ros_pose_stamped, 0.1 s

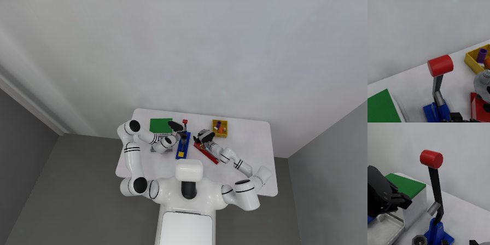R 438 -44 161, 65 47 -59, 58 -81 0, 35. L 433 56 205, 61 -27 -75, -44 -90 -4, 0. Camera -170 18 1379, 51 3 -86, 6 -100 0
right_pose: {position: {x: 0.4376, y: -0.0437, z: 0.1615}, orientation: {x: -0.850, y: -0.272, z: -0.429, w: 0.138}}
right_gripper: {position: 0.0352}
left_pose: {position: {x: 0.4334, y: 0.0561, z: 0.2051}, orientation: {x: 0.910, y: -0.218, z: 0.348, w: 0.063}}
left_gripper: {position: 0.0000}

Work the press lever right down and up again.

right_pose: {position: {x: 0.4376, y: -0.0436, z: 0.1616}, orientation: {x: -0.851, y: -0.272, z: -0.428, w: 0.138}}
right_gripper: {position: 0.0356}
left_pose: {position: {x: 0.4344, y: 0.0554, z: 0.2069}, orientation: {x: 0.910, y: -0.217, z: 0.348, w: 0.063}}
left_gripper: {position: 0.0003}
